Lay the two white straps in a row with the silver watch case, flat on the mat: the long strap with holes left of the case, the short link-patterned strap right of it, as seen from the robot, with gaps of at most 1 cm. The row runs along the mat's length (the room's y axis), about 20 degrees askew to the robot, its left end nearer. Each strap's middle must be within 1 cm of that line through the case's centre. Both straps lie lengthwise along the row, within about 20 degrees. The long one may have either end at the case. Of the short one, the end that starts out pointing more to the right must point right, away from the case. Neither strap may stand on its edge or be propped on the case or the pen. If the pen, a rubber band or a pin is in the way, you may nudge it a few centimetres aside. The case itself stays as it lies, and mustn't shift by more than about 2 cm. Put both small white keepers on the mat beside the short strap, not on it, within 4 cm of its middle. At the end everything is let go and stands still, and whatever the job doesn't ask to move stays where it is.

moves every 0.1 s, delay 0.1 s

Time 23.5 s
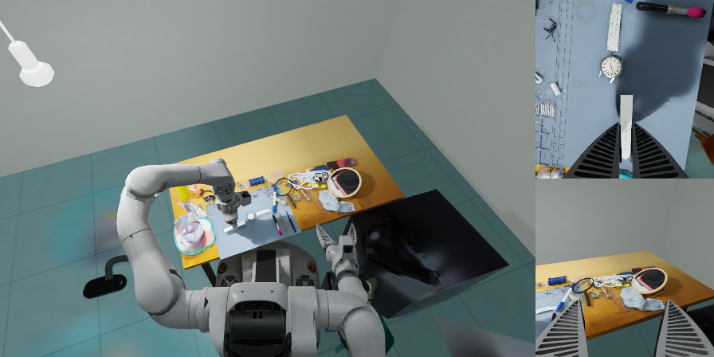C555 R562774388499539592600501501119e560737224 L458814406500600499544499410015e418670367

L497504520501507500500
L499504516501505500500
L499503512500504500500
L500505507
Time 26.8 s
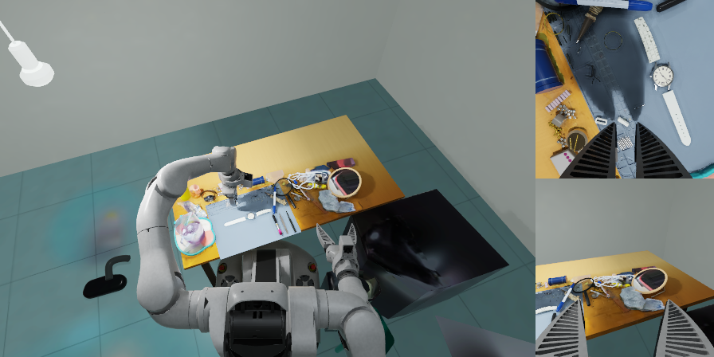C555 R562774388499539592600501501119e560737224 L458814437499600500493500400027e435678372

L501502513500507500500
L501502510500506500500
L501501509499506500500
L501501508500505500500
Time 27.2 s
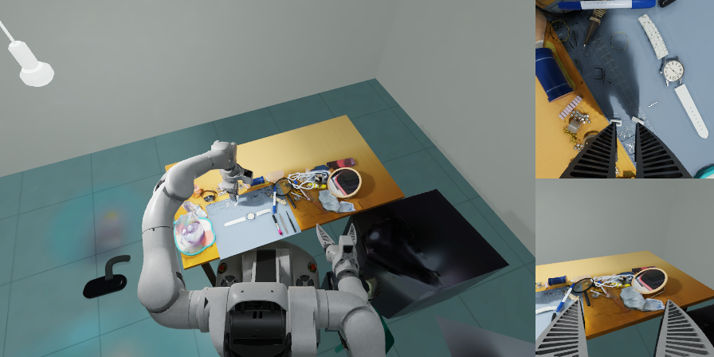C555 R562774388499539592600501501119e560737224 L458814444500600500482500402027e439683373

L501502505500504500500
L500501504500504500500
L500501505500504500500
L500501505500503500500
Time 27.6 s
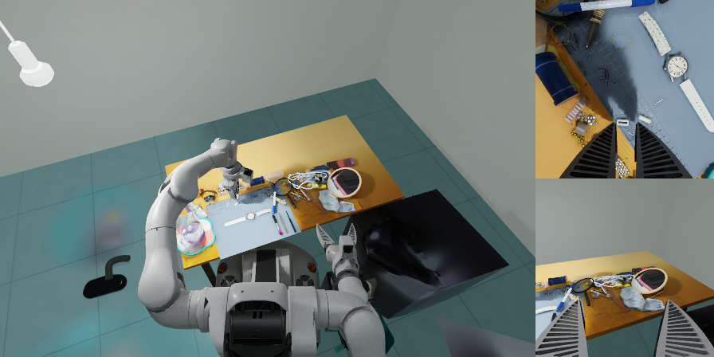C555 R562774388499539592600501501119e560737224 L458814446500600500477500403027e441686373

L500501504499503500500
L501501502
L502501501
hold
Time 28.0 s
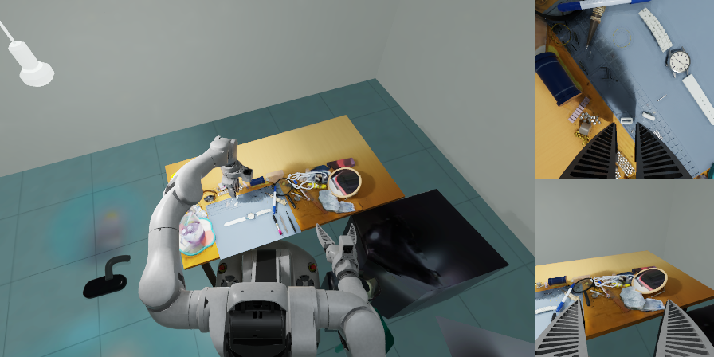C555 R562774388499539592600501501119e560737224 L458815447500600500474500403027e444690373

hold
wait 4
L500504499
L500507499
L500508500
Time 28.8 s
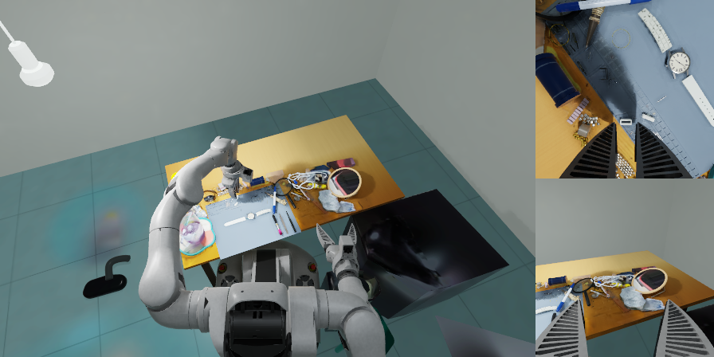C555 R562774388499539592600501501119e560737224 L458816447500600499474499403027e444691373

L499507501
L500507500501501500500
L500506500
L498505500
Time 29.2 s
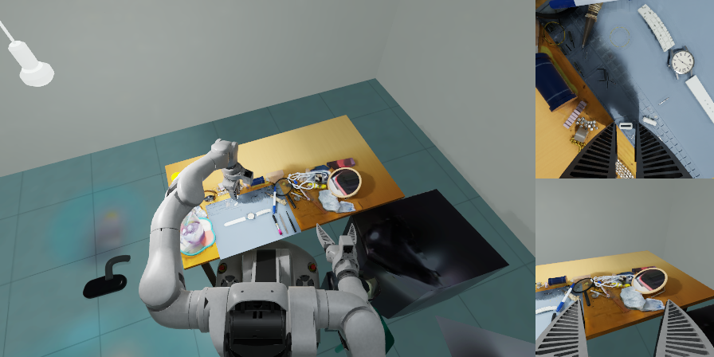C555 R562774388499539592600501501119e560737224 L459819447500600500473500404027e444692373

L497505502
L498504501
L499502500
hold
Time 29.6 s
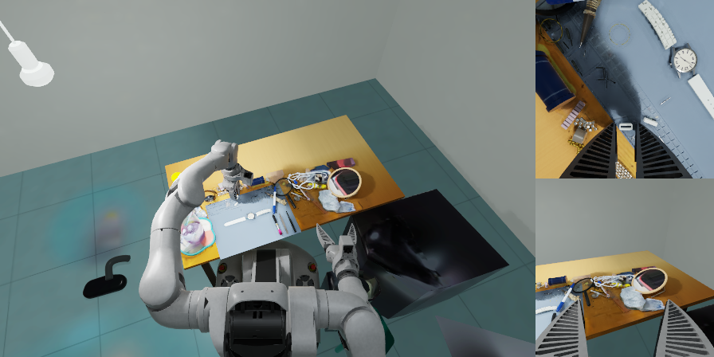C555 R562774388499539592600501501119e560737224 L458820447500600500473500404027e444693373

hold
hold
L499501500500500500485
L499501500500500500485
L500500500500500500492
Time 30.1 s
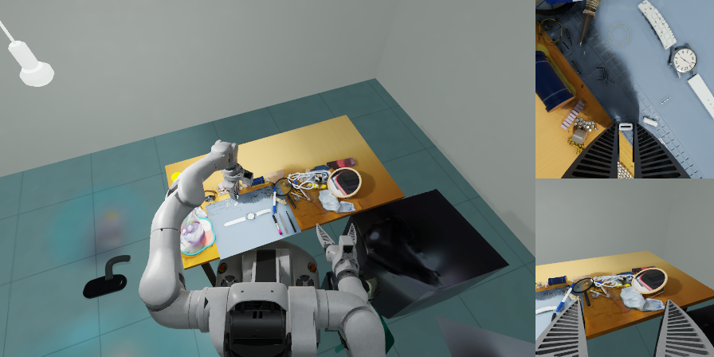C555 R562774388499539592600501501119e560737224 L458820447500600500473500404019e444693373

hold
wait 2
L500496500500500500506
L500493500
L500488501
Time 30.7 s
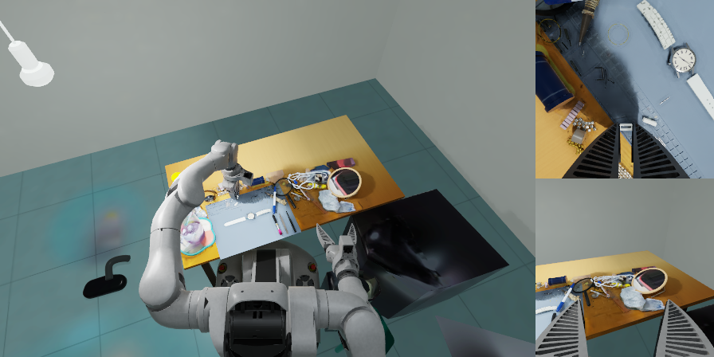C555 R562774388499539592600501501119e560737224 L458819447500600500472500404017e444692373

L499484501
L500488500
L500495500
L501499499
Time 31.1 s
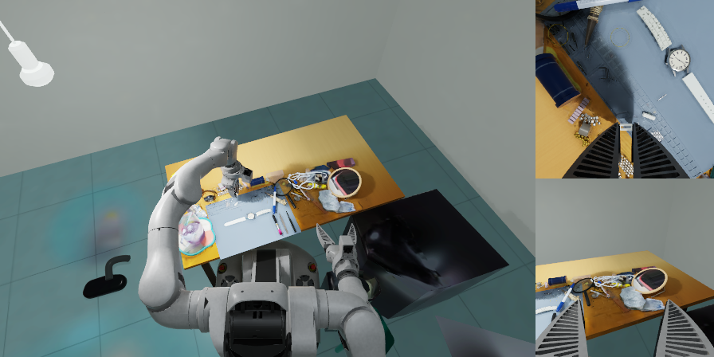C555 R562774388499539592600501501119e560737224 L458815447500600500472500404017e443689373

L501499498
L502500498
L502499499
L501499499
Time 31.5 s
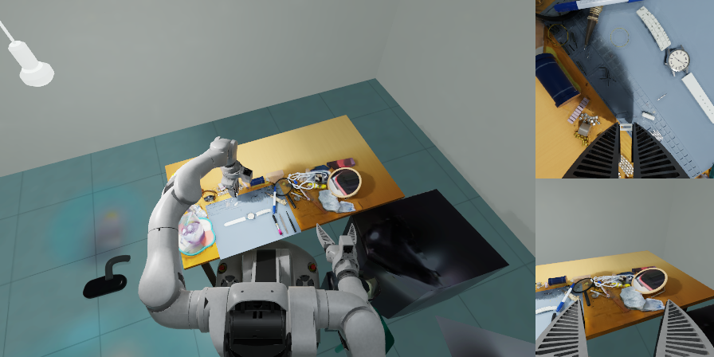C555 R562774388499539592600501501119e560737224 L458815447500600500473500404017e443689373

hold
hold
hold
hold
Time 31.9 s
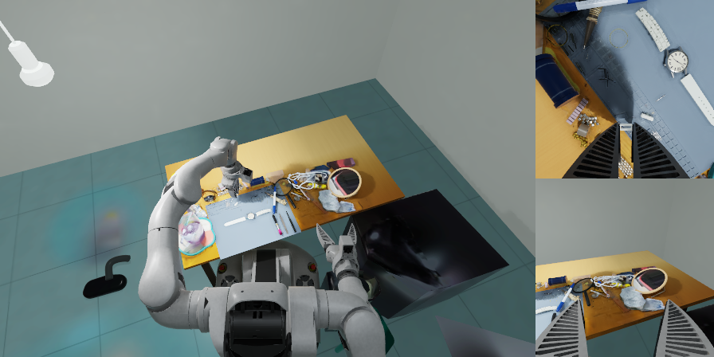C555 R562774388499539592600501501119e560737224 L458815447500600500473500404017e443688373

L513498495500508500500
L526496489500517500500
L533497486501520501500
L533499486501518501500
L527500488500515500500
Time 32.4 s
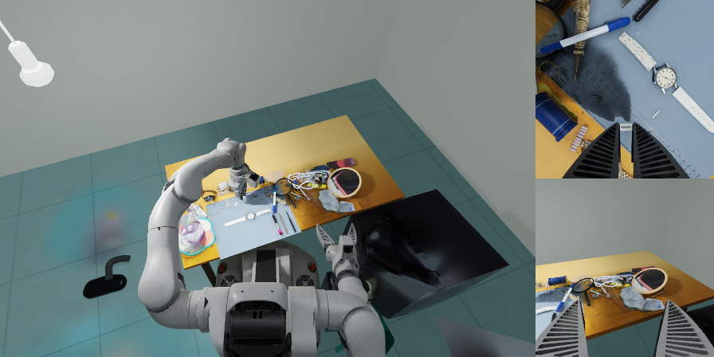C555 R562774388499539592600501501119e560737224 L470814442500600500453500412017e445685373

L527501488500515500500
L529502487500516501500
L528502488500515500500
L524502490500514500500
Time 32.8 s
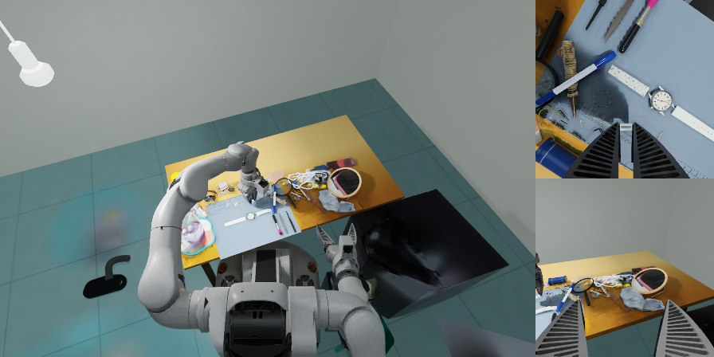C555 R562774388499539592600501501119e560737224 L480814437500600500436500423017e449684372

L519503491501512500500
L517503492501511500500
L513502494500509501500
L509501496500507501500
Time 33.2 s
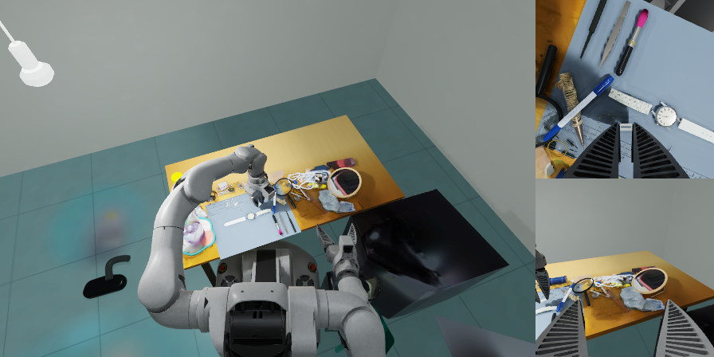C555 R562774388499539592600501501119e560737224 L487815435500600500426500432017e452684372

L504505497500504500500
L501507499
L500508499
L499507500
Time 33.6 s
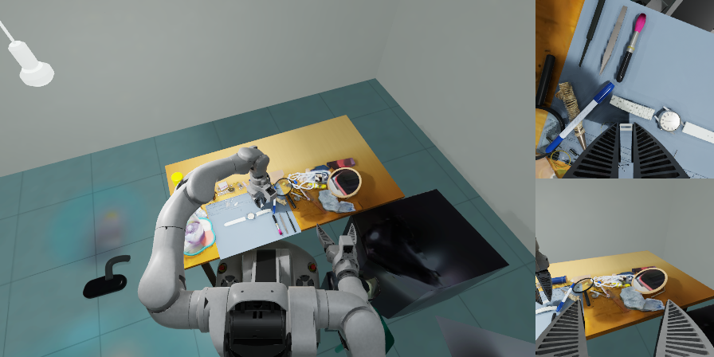C555 R562774388499539592600501501119e560737224 L488817434500600500425500434017e453686372

L499507499
L499507500
L499506500
L499504500
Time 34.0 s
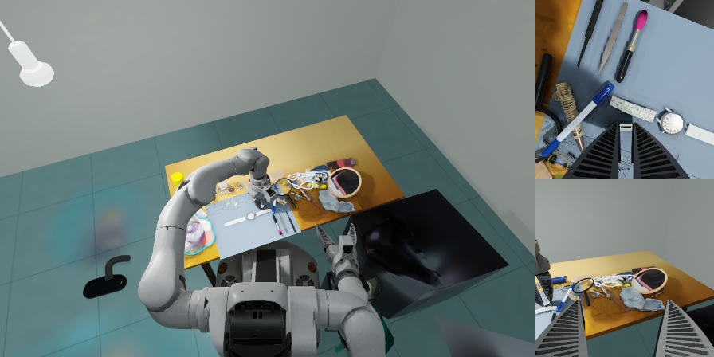C555 R562774388499539592600501501119e560737224 L488819434501600500425501434017e453687372

L499503499
L498502500
L498502500
L498501500
L498501500
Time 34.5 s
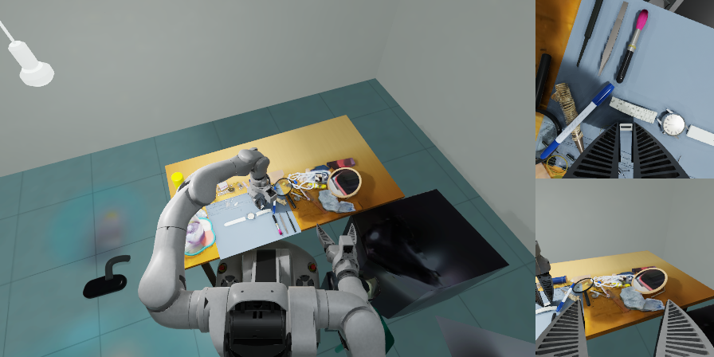C555 R562774388499539592600501501119e560737224 L488819434501600500425501434017e454688372

hold
hold
hold
hold
L500500500500500500514
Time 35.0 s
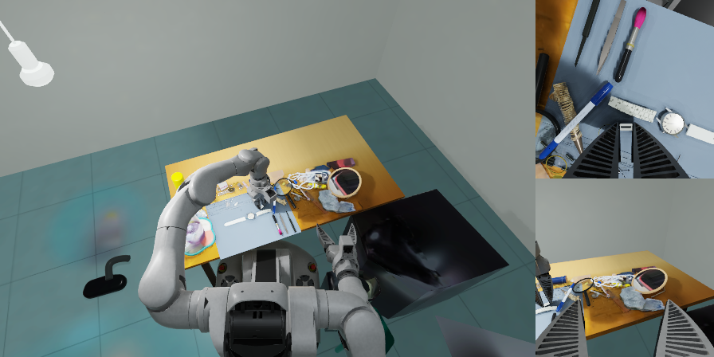C555 R562774388499539592600501501119e560737224 L488819434500600500424500435017e454688372

L500499500500500500512
L500493500500500500508
L500486500
L486486503500497500500
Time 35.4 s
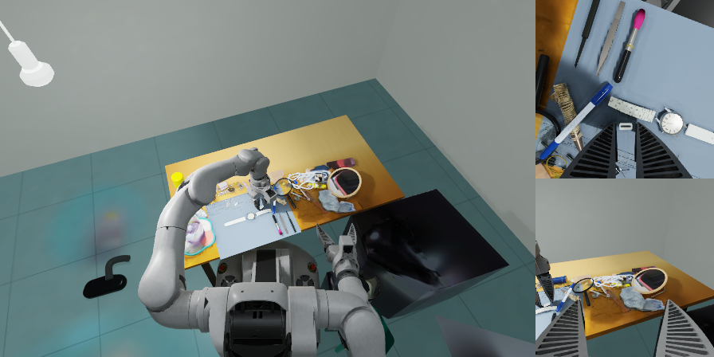C555 R562774388499539592600501501119e560737224 L488818434500600500424500435027e453687372

L472489505500492500500
L471492505500492500500
L471494506500493500500
L469497506500493499500
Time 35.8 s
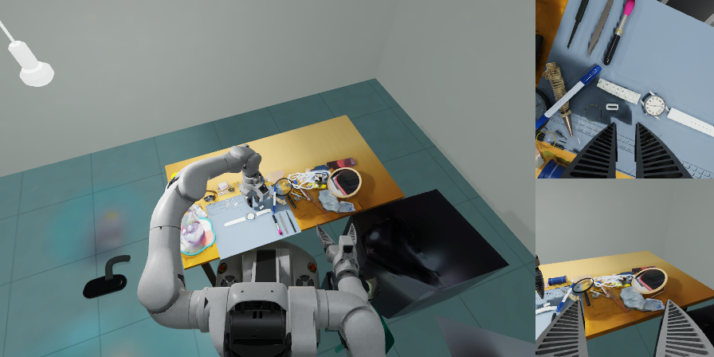C555 R562774388499539592600501501119e560737224 L478815435499600500428499430027e447682372

L469499505500492499500
L477498504500494499500
L482498503500495499500
L485499503500495500500
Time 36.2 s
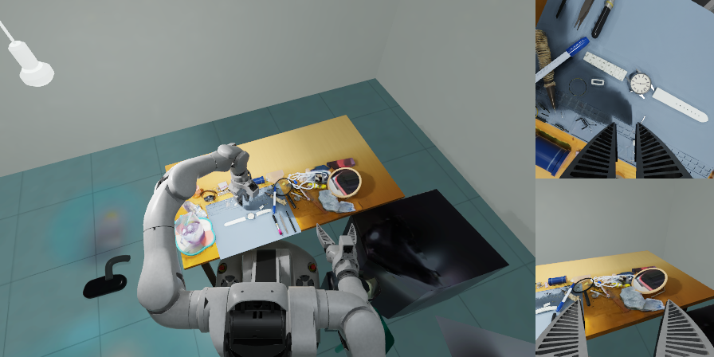C555 R562774388499539592600501501119e560737224 L467815437499600500434500425027e440681373

L487499502500495500500
L490499502500496499500
L492499502500497499500
L494499501
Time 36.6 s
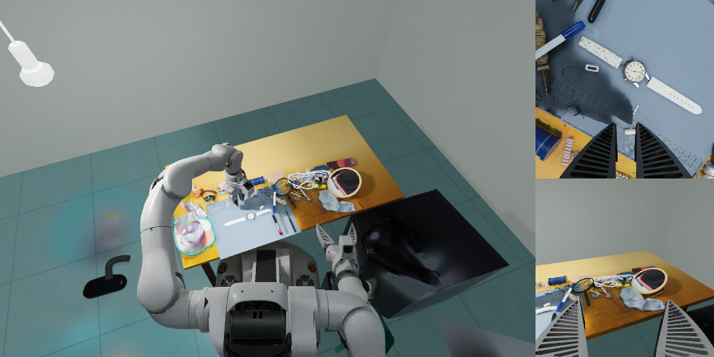C555 R562774388499539592600501501119e560737224 L462815437499600500437500422027e437680373

L496498500500498499500
L497498500
L497499501500497500500
L496499501
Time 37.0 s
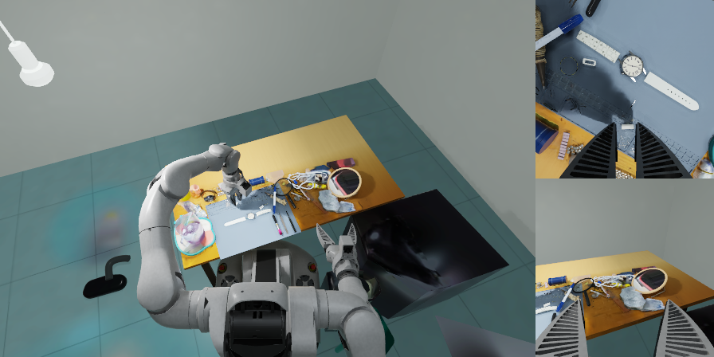C555 R562774388499539592600501501119e560737224 L459815438499600501439500421027e436680372

L496499501
hold
hold
hold
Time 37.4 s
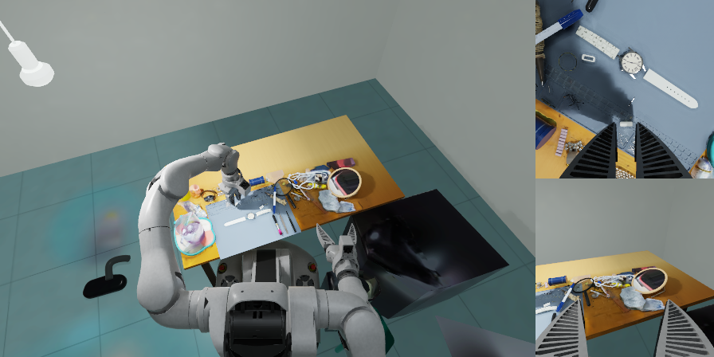C555 R562774388499539592600501501119e560737224 L458815438499600501440500420027e436680372

hold
L501503500
L500506500500499499500
L500508499
L500508499
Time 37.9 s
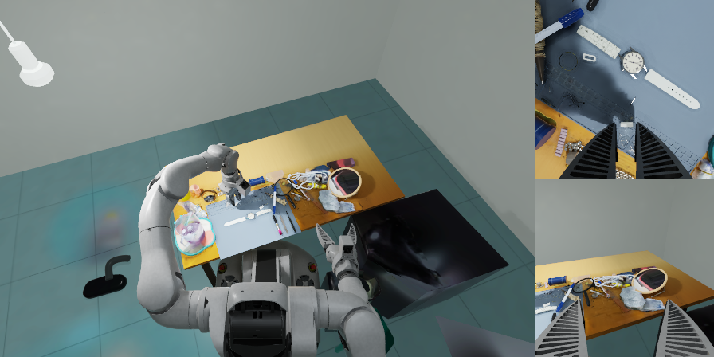C555 R562774388499539592600501501119e560737224 L458816438500600501440500420027e435680373

L501507499500499500500
L501506499
L501506500
L500507500
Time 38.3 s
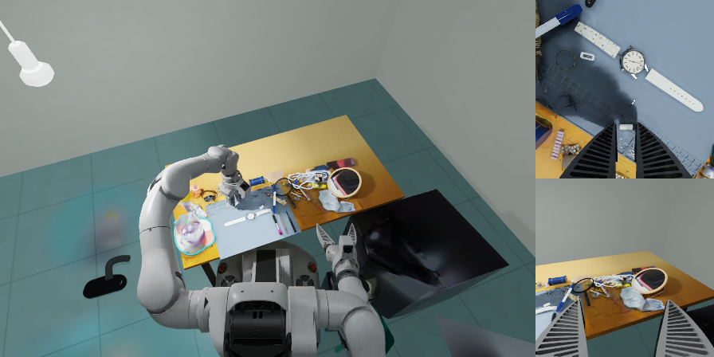C555 R562774388499539592600501501119e560737224 L458818438500600501441500419027e436682373

L501505499
L501502499
hold
hold
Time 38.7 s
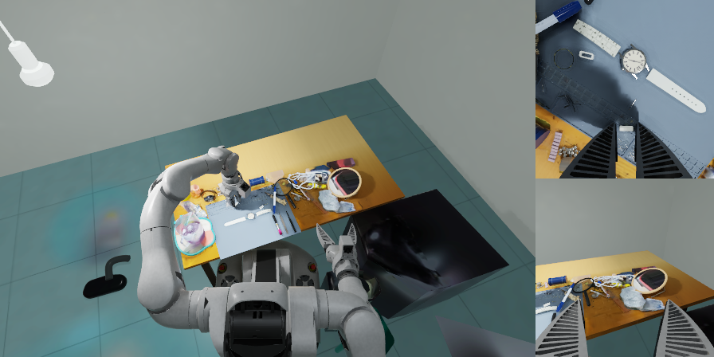C555 R562774388499539592600501501119e560737224 L458819438500600501441500419027e436683373

hold
L500501500500500500485
L500501500500500500485
L500501500499500500492
L500500500500500500495
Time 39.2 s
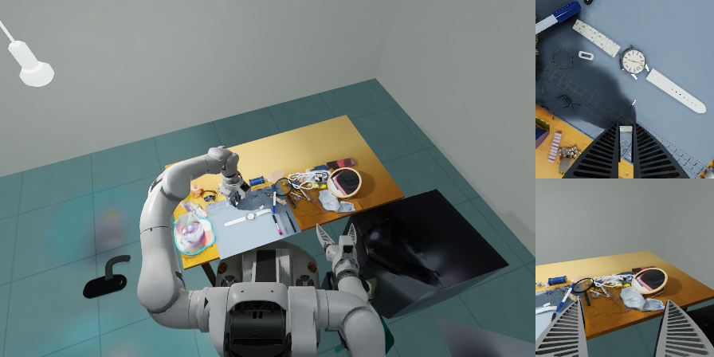C555 R562774388499539592600501501119e560737224 L458820438500600501441500419018e436683373

L502500499500500500495
L501500499500500500495
L500496500500500500505
L500492500
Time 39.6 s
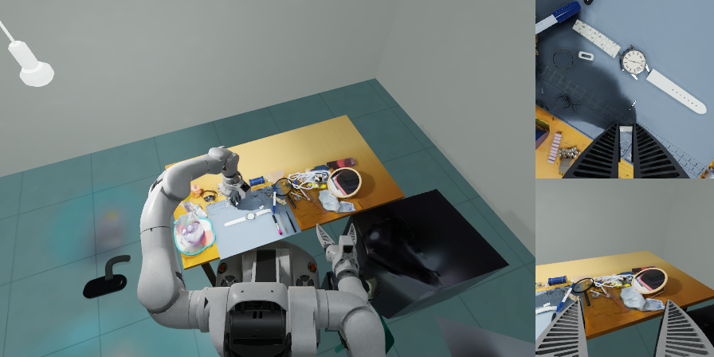C555 R562774388499539592600501501119e560737224 L459819438500600501441500419018e436682373

L500487500
L499484501
L499488501
L500495501
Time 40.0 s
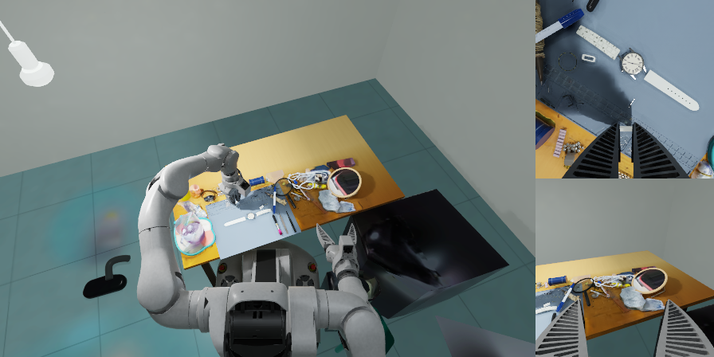C555 R562774388499539592600501501119e560737224 L458815438500600501441500419017e435680372

hold
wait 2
L513497493500504500500
L527495487500509500500
L525495490500508500500
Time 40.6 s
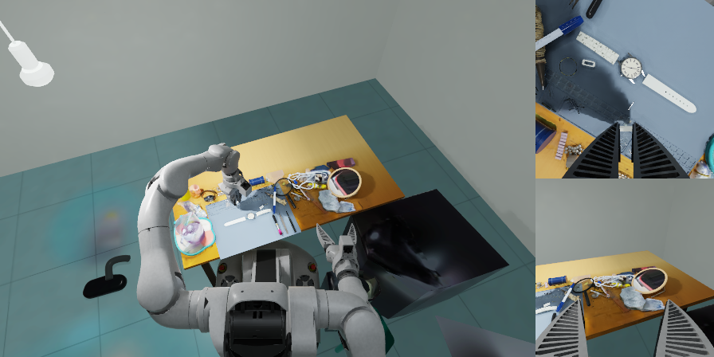C555 R562774388499539592600501501119e560737224 L463814435500600500437500422017e436678372

L524498491500508500500
L528500487501509500500
L534501484501510500500
L533500485501509501500
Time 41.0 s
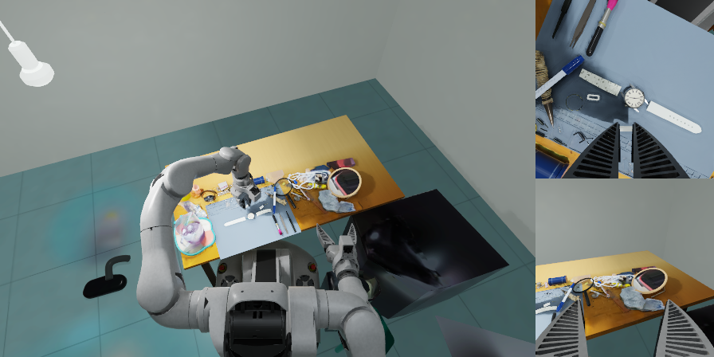C555 R562774388499539592600501501119e560737224 L473814430501600500430500429017e440676372

L533501486501509501500
L532501486501509500500e510503500
L520501492500506500500e504503500
L513504492500505501500
